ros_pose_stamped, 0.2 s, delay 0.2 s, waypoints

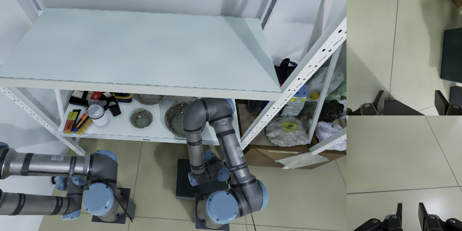R 223 -461 -276, -25 -66 -71, -97 17 19, 26. L 137 346 -242, 16 -65 -74, 8 -74 67, 71. Camera -88 -47 1029, 52 2 -85, 6 -100 2
right_pose: {position: {x: 0.2231, y: -0.4608, z: -0.2762}, orientation: {x: 0.620, y: -0.685, z: 0.173, w: 0.342}}
right_gripper: {position: 0.0257}
left_pose: {position: {x: 0.1369, y: 0.3457, z: -0.2417}, orientation: {x: 0.930, y: 0.066, z: 0.063, w: 0.356}}
left_gripper: {position: 0.0706}

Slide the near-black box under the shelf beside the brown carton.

right_pose: {position: {x: 0.2254, y: -0.4657, z: -0.2788}, orientation: {x: 0.619, y: -0.688, z: 0.171, w: 0.339}}
right_gripper: {position: 0.0263}
left_pose: {position: {x: 0.1367, y: 0.3469, z: -0.2451}, orientation: {x: 0.927, y: 0.067, z: 0.071, w: 0.361}}
left_gripper: {position: 0.0702}
